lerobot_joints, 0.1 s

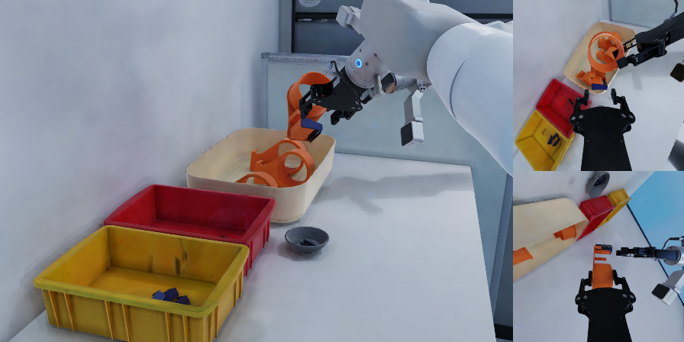R joints 51 70 -67 -95 -77 -9 -23, 533 -188 220, 65 74 -19, -55 62 56, 49. L joints -78 25 76 -95 -71 52 11, 528 -84 222, 54 -54 -65, -81 -53 -23, 51. Camera 339 814 453, 30 -89 -35, -95 -32 0
{"right_j1.pos": 50.7, "right_j2.pos": 69.8, "right_j3.pos": -67.1, "right_j4.pos": -94.9, "right_j5.pos": -77.4, "right_j6.pos": -9.4, "right_j7.pos": -23.5, "right_grip.pos": 69, "left_j1.pos": -77.7, "left_j2.pos": 25.0, "left_j3.pos": 76.3, "left_j4.pos": -95.4, "left_j5.pos": -70.8, "left_j6.pos": 52.0, "left_j7.pos": 11.2, "left_grip.pos": 72}

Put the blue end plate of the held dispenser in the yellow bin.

{"right_j1.pos": 50.7, "right_j2.pos": 69.8, "right_j3.pos": -67.1, "right_j4.pos": -94.9, "right_j5.pos": -77.4, "right_j6.pos": -9.4, "right_j7.pos": -23.5, "right_grip.pos": 9, "left_j1.pos": -77.4, "left_j2.pos": 23.6, "left_j3.pos": 77.2, "left_j4.pos": -93.8, "left_j5.pos": -69.9, "left_j6.pos": 50.9, "left_j7.pos": 11.7, "left_grip.pos": 74}
